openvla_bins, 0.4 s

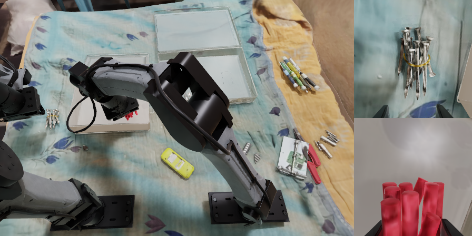R -166 -26 657, 7 20 98, 90 -44 3, 40. L -410 -15 553, -11 26 96, 95 -24 18, 35. Camera 615, 2 -48 -88

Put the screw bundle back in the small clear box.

128 128 128 129 128 128 86 128 128 128 128 128 128 91
